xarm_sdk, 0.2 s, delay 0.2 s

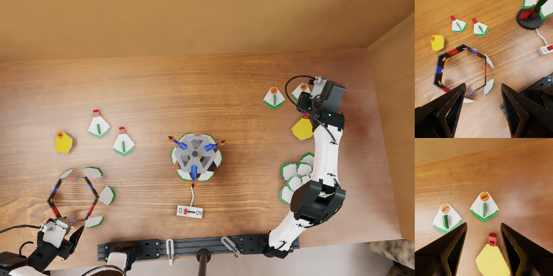R 528 -426 92, 50 -11 -86, -22 -98 0, 56. L 126 401 174, 54 -29 -79, -47 -88 -1, 60. Camera 271 -28 1115, 12 -2 -99, -4 -100 1
right.set_servo_cartesian([528.4, -426.2, 92.4, 179.8, -30.6, -12.5])
right.set_gripper_position(490)
left.set_servo_cartesian([125.8, 401.2, 173.6, -179.5, -38.0, -28.6])
left.set_gripper_position(525)

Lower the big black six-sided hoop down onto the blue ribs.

right.set_servo_cartesian([535.8, -427.2, 77.4, 179.9, -29.9, -13.0])
right.set_gripper_position(495)
left.set_servo_cartesian([128.3, 393.7, 152.2, -180.4, -35.2, -27.0])
left.set_gripper_position(529)
